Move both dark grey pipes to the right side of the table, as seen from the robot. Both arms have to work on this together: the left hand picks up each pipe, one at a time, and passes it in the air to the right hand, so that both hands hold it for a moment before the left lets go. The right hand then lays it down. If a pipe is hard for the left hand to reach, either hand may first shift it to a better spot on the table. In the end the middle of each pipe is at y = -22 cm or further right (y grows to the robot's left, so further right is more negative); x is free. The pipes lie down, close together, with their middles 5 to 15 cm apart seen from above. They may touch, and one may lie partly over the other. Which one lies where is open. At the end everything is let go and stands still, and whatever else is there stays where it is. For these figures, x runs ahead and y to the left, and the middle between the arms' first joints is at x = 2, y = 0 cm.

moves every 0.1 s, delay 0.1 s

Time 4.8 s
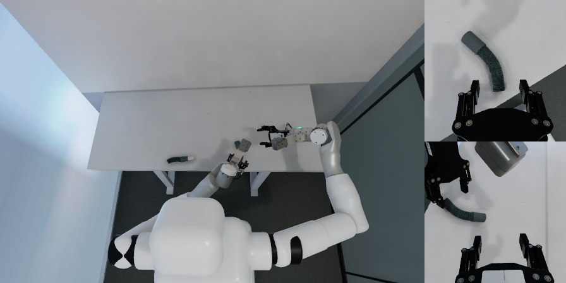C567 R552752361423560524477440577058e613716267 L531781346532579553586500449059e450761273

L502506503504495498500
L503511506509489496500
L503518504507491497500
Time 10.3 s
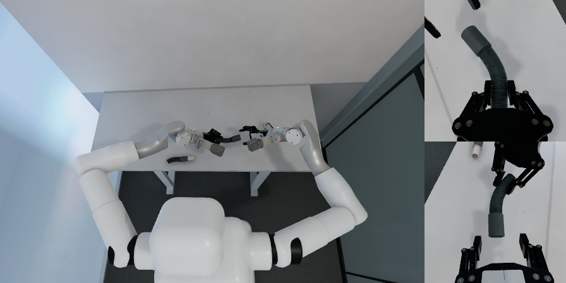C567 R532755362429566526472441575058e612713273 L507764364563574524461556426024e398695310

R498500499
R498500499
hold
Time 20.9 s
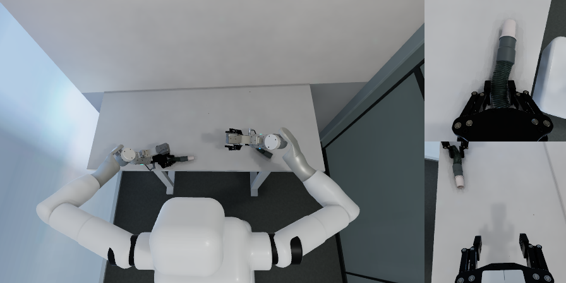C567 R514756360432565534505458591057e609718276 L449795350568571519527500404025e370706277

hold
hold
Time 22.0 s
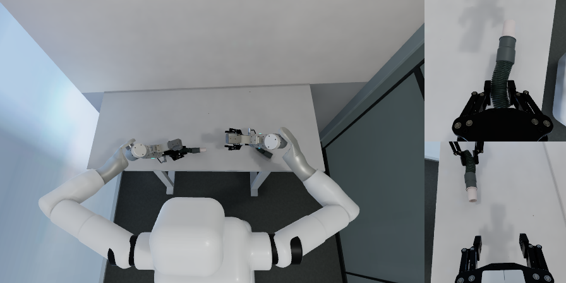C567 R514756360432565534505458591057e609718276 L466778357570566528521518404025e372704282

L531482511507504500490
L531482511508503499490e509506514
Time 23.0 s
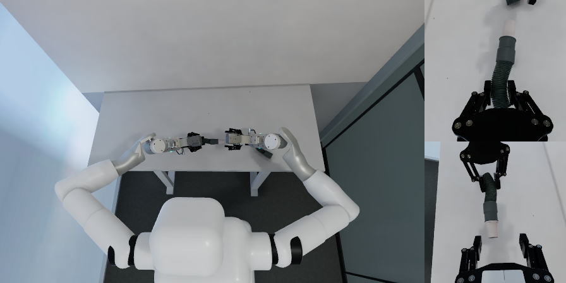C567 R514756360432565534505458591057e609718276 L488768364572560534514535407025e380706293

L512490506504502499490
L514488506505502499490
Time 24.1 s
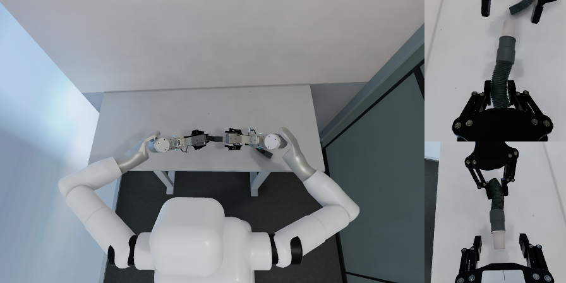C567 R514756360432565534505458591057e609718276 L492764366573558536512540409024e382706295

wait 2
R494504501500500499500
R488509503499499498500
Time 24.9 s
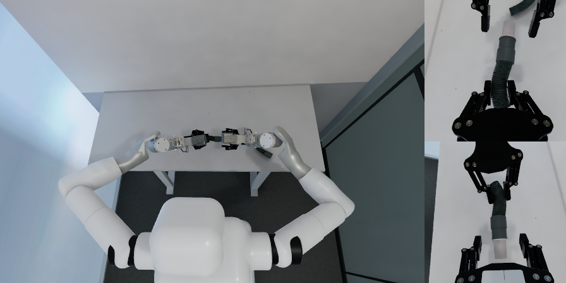C567 R510759361433567533503459591057e606720279 L493764366574558536512541409024e382706295

R494506502500500499491
R495506503500500499491
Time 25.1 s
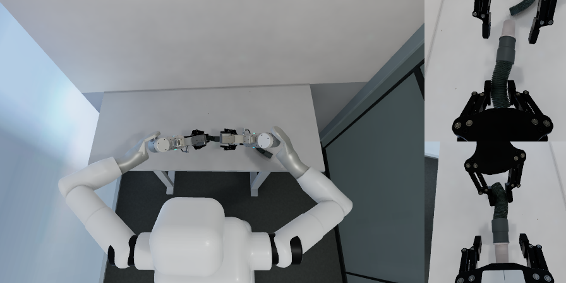C567 R509760361433567532503459591056e605720280 L493764366574558536512541409024e382706295

R494506503500500500494
R494505503500500500491
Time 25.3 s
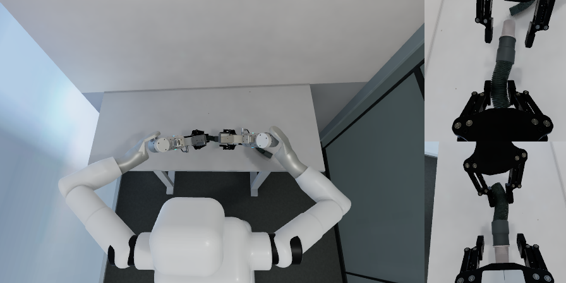C567 R508761362434567532503459591050e605721281 L493764366574558536512541409024e382706295

R494506502500500500491
R496505502500500500494
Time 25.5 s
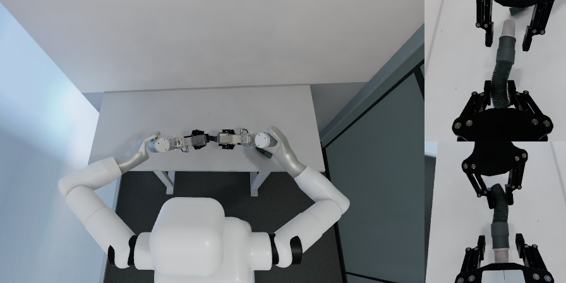C567 R507762362434567532503459591044e604722282 L493764366574558536512541409024e382706295

R498504502500500500468
R498503501500500500469
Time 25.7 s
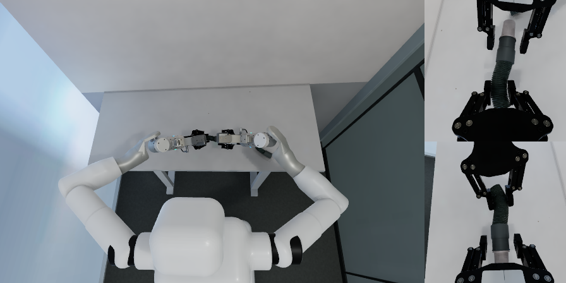C567 R506762363434567532503459591035e604722282 L493764366574558536512541409024e382706295

R498502500500500500480
R499501500500500500483
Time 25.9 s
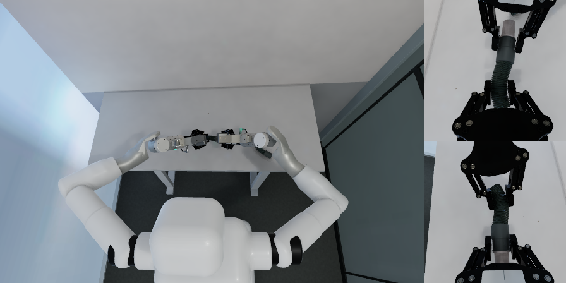C567 R506762363434567532503459591027e603722282 L492764366574558536512541409024e382706295

R499501500500500500483
R499502500500500500484
hold
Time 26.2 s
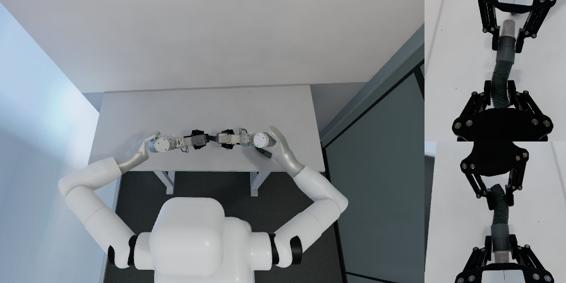C567 R506762363434567533503459591026e603722282 L492764366573558536512541409024e382706295

hold
hold
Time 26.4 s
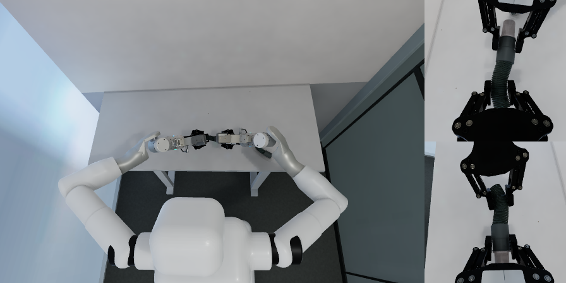C567 R506763363434567533503459591026e603722282 L492764366573558536512541409024e382706295

hold
L501499500500501500521
L501499500500501500521
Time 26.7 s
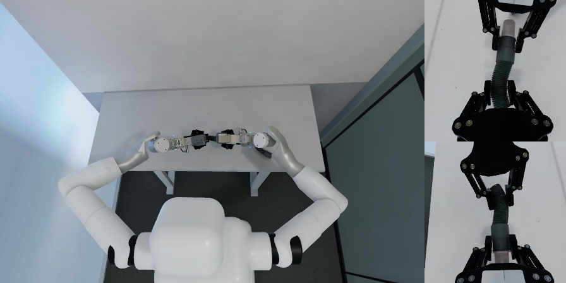C567 R506763363434567533503459591026e603722283 L492764366574558536512540409026e382706295

L500500501500500500515
L498502501
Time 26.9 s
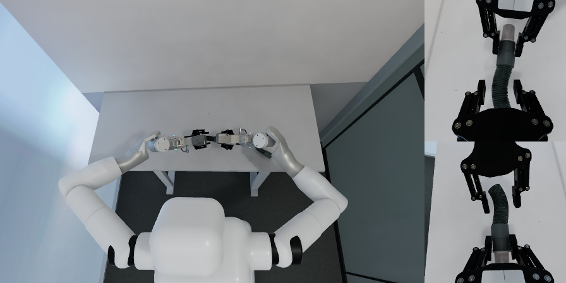C567 R506763363434567532503459591026e603722283 L493763366574557535512541409043e382706296

L498502501
L498502500
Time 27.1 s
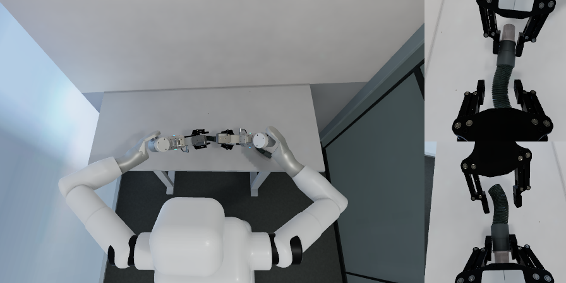C567 R506763363434567532503459591026e603722283 L493763366574557535512541409044e382706296

L498502500
R514501505 L495493496500500500515
R529502510 L492484491500500500515
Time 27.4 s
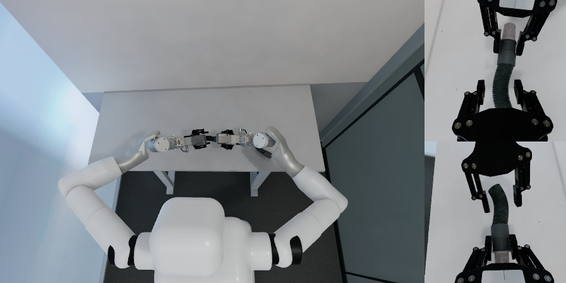C567 R506763363433567532502459591026e604722282 L492764366574557535512540409046e381706295

R525503509 L495484494500500500509
R524503509497503501490 L494483495
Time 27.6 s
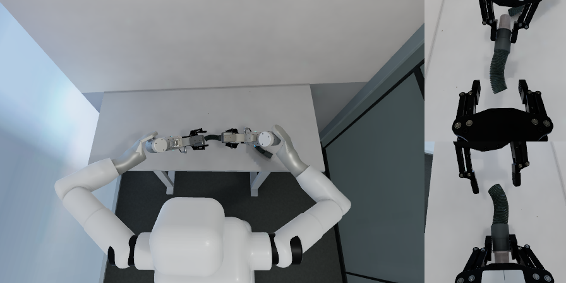C567 R512764365433567532502459591026e605721281 L491761364574558535512540409057e380705293

R529504509495503502490 L490480493
R537506513494505501490 L488477493
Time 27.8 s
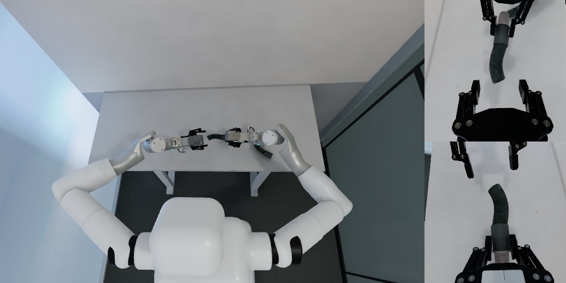C567 R517764366433567531504461592026e606720280 L489758363574558535512540409058e378703292

R523504508496504501490 L493485496
R522504508497504501490 L493488497
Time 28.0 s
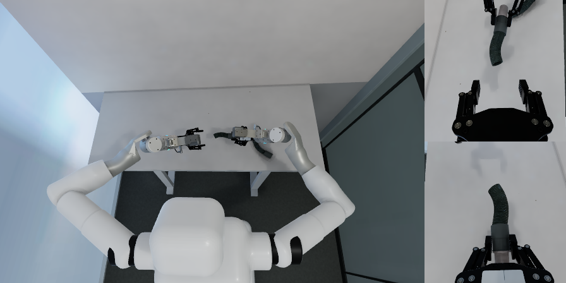C567 R523765368433568531507465593026e607720279 L487754362574558535512540409058e376702290

R528506509495504502490 L491487496
R536508512493505501490 L489484497
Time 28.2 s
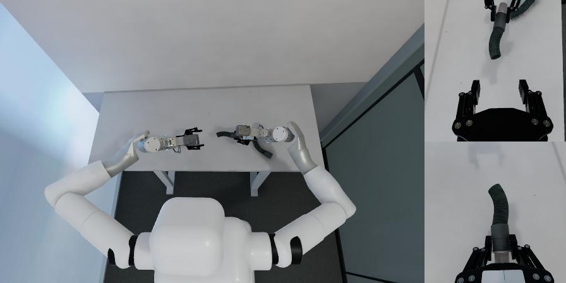C567 R527766369433568531510467594026e607719278 L485752361574558535512540409058e375701288

R523504508496503501490 L494489498
R522503509497503501490 L496493499
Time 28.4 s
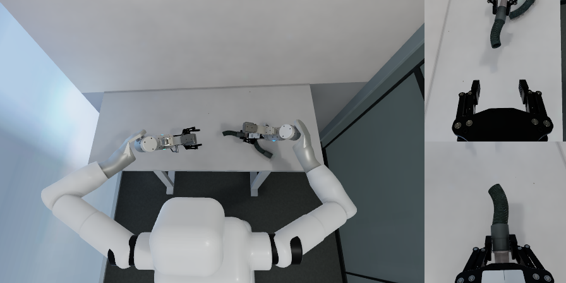C567 R534768371433568530513471595026e608719278 L483750361574558535512540409058e374700286

R528507510494504502490 L496493498
R534509513493506502490 L494492499
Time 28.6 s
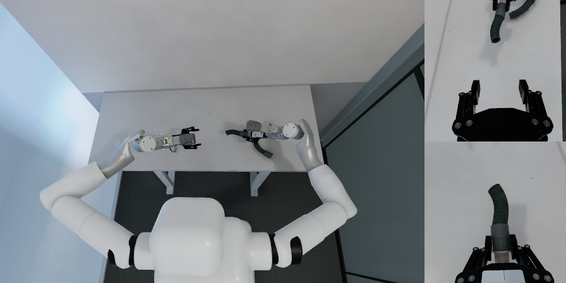C567 R539769372433569529515474596026e608719278 L483749361574558535512540409058e373700286

R520505508496504501490 L496494499
R519506508496503502490 L499497499
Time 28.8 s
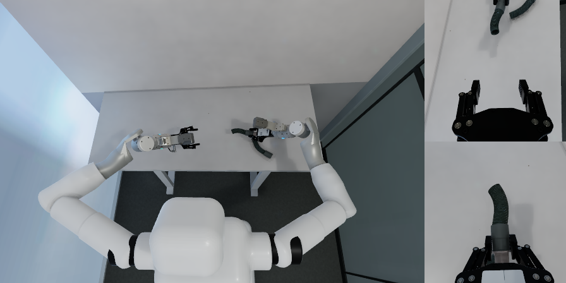C567 R545771374434569528519479596026e607719279 L481748361574558535512540409058e373700285

R525510509494504503490 L501498499
R533513512493506502490 L501498500
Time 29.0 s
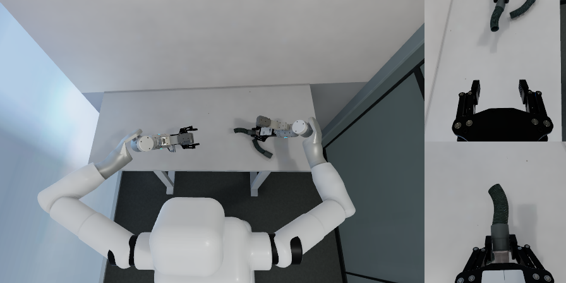C567 R549773376433569527521482596026e606719280 L481747360573558535512540409058e373699284

R519507507496504501490 L501498500
R516511507495504502490
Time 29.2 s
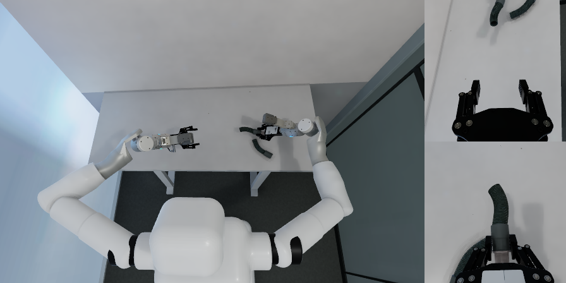C567 R555775377433569527525487596026e605719282 L481747360574558535512540409058e373699284

R521518508492506503490
R525521509491507502490
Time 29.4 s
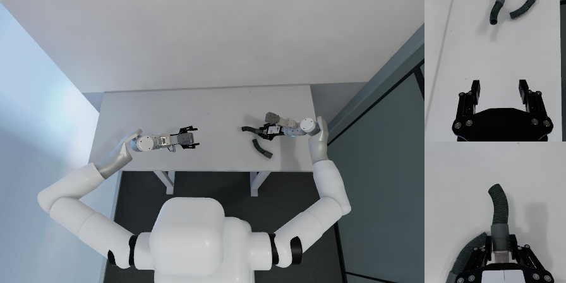C567 R559778379433569526528491596026e604720283 L481747361574558535512540409058e373699284

R516512506494504502490e492495513
R509512504497502501490e494495510
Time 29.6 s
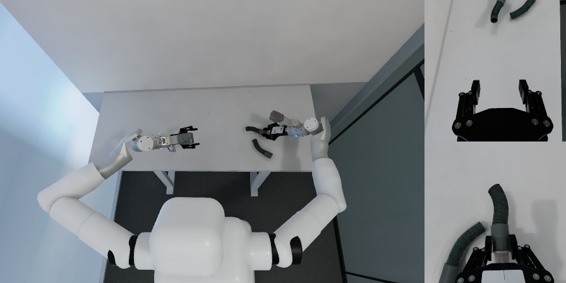C567 R563782380432569525532497595026e602720286 L481747360574558535512540409058e373699285

R508516503
R505516502
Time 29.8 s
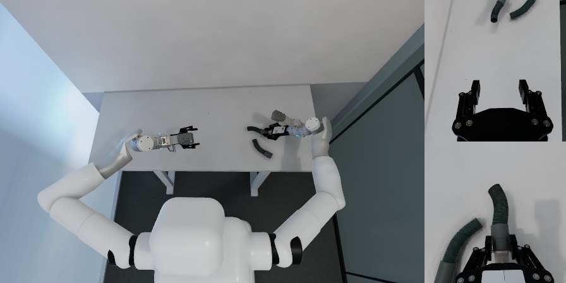C567 R565784381432569525533499594026e600719288 L481747360574558535512540409058e373699285

R504512501
R503510501499501500490
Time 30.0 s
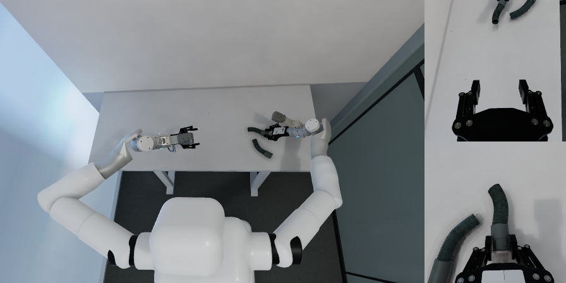C567 R566787381433570525533499594026e599720290 L481747360574558535512540409058e373699285

R502508501
R501506500
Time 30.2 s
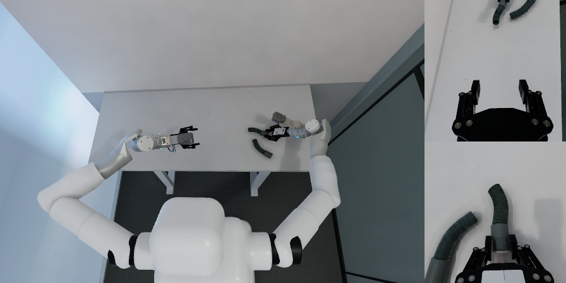C567 R567789381433570525534499594026e598721290 L481747360574558535512540409058e373699285

R501506500
R500507499e496497506
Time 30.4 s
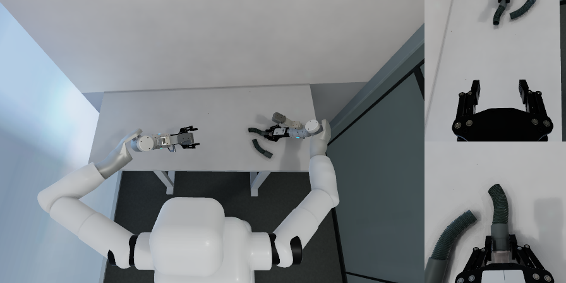C567 R567790381433570525534499594026e597721291 L481747360574558535512540409058e373699285

R499508499e496496506
R501506499
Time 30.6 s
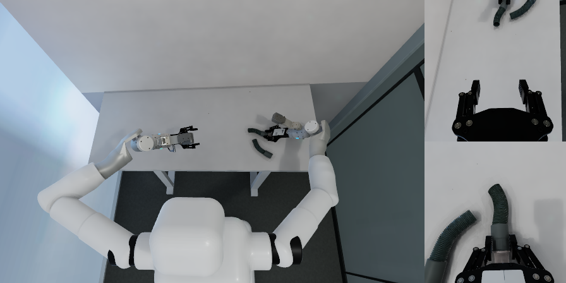C567 R567792381432569525534500594026e597721292 L481747360574558535512540409058e373699285

R501502500499500500522
R499500500499500501522
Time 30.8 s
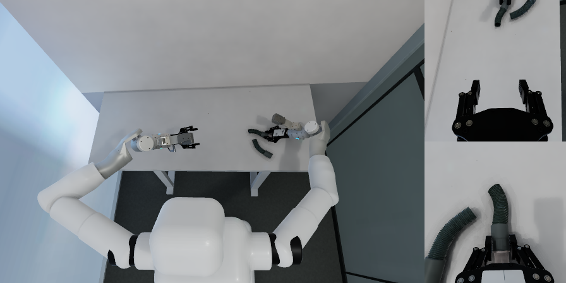C567 R567793381433570525534500594028e597720292 L481747360574558535512540409058e373699285

R499500500500500500517
hold
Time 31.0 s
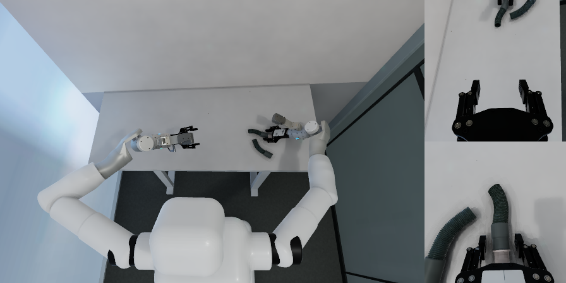C567 R567793381432570525534500594045e596721292 L481747360574558535512540409058e373699285

hold
hold
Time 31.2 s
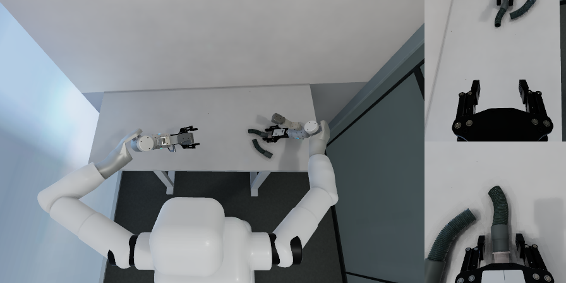C567 R567793381432570525534500594047e596720292 L481747360574558535512540409058e373699285

hold
R502490499500500500511
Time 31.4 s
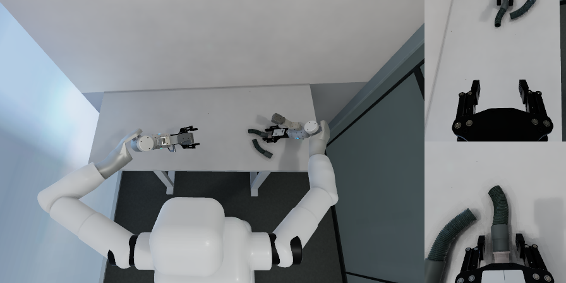C567 R567793381433570525534500594047e596720292 L481747360574558535512540409058e373699285

R502478499500500500511
R504466500500500501507
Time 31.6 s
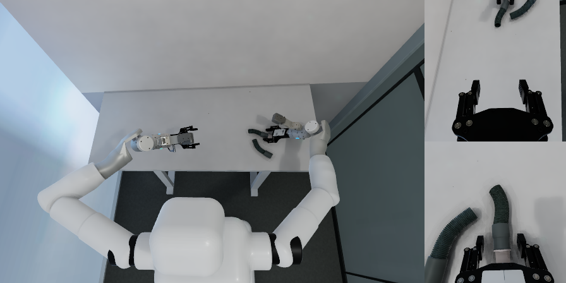C567 R568791381433570524534501594053e598719291 L481747360574558535512540409058e373699285

R504460500
R508459500
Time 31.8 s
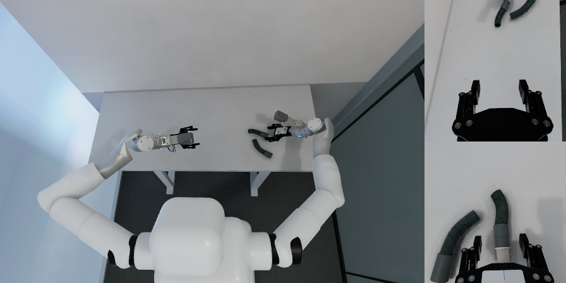C567 R569784380433570524534501594057e601717290 L481747360574558535512540409058e373699285

R510459499
R510467499
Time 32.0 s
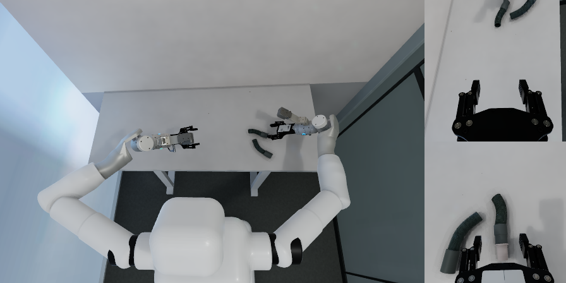C567 R571776380432570524534502594057e603714288 L481747360574558535512540409058e373699285

R507475499e509483496
R503487500e505488498
